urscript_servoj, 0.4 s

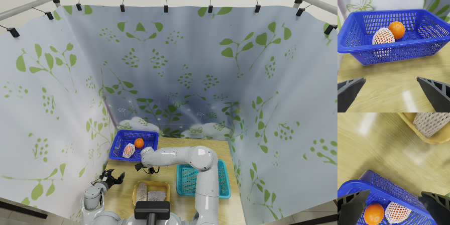R joints 25 -83 -31 -99 -21 -25 35, 402 126 153, 24 28 -93, -59 80 9, 78. L joints 118 -78 -124 -134 0 49 -48, 356 306 119, 79 -22 -58, -26 -97 1, 79. Camera -47 -69 1170, 68 2 -74, 2 -100 -1
servoj([0.4408, -1.4572, -0.5460, -1.7240, -0.3615, -0.4371, 0.6047]) # right
rq_move(1) # right
servoj([2.0660, -1.3629, -2.1643, -2.3309, 0.0028, 0.8561, -0.8348]) # left
rq_move(0) # left

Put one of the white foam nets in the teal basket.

servoj([0.5173, -1.3989, -0.5749, -1.9231, -0.5414, -0.5616, 0.5384]) # right
rq_move(0) # right
